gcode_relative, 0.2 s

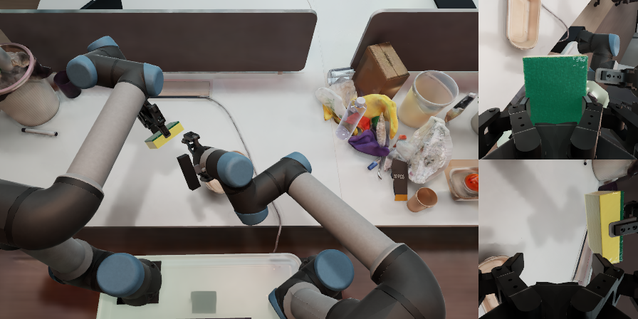R 322 106 305, 51 48 -71, 68 29 68, 85. L 390 195 319, -58 -48 -66, -39 -55 74, 56. Camera -135 -28 1206, 44 -1 -90, -3 -100 0

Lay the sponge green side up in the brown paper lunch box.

T1 G91 G1 X-1.2 Y-0.9 Z1.2 A-0.6 B1.0 C-0.1 S85.0
T2 G91 G1 X-0.2 Y-0.4 Z0.0 A0.0 B0.0 C0.0 S40.0
